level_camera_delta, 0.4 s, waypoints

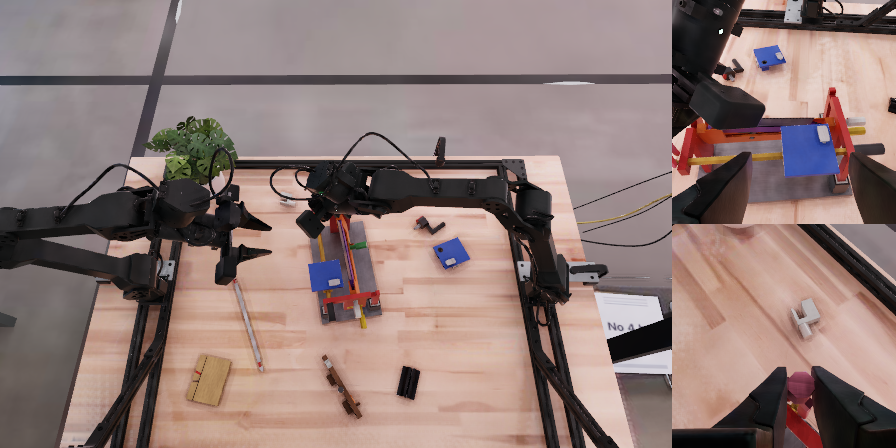R -58 857 471, -55 73 41, 60 1 80, 10. L -142 749 326, 84 53 5, 7 -1 -100, 45. Camera 1029, -1 90 43, 100 1 0

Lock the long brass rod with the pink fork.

R499515500500499500490 L500500500500500500501
